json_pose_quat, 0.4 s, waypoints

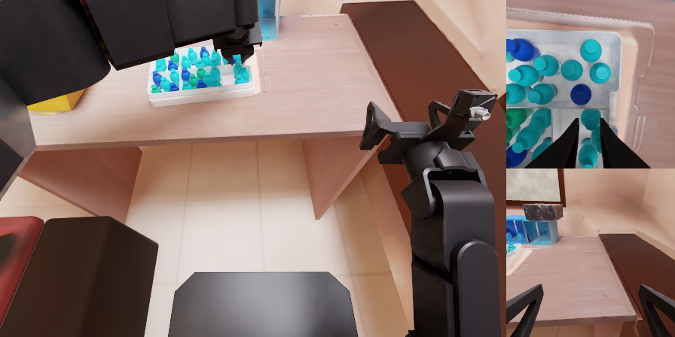R 494 -224 123, 100 -2 -4, -2 -100 2, 99. L 731 65 55, 34 6 -94, 18 -98 0, 22. Base. Camera 221 23 400, 50 1 -87, 0 -100 -1
{"right": {"position": [0.494, -0.224, 0.123], "rotation": [0.012, 0.721, -0.001, 0.693], "gripper": 0.099}, "left": {"position": [0.731, 0.065, 0.055], "rotation": [0.016, -0.981, -0.090, -0.173], "gripper": 0.022}, "base": [0.000, 0.000, 0.000]}

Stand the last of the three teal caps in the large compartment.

{"right": {"position": [0.494, -0.225, 0.123], "rotation": [0.012, 0.721, 0.000, 0.693]}, "left": {"position": [0.731, 0.065, 0.051], "rotation": [0.016, -0.981, -0.091, -0.171], "gripper": 0.023}}
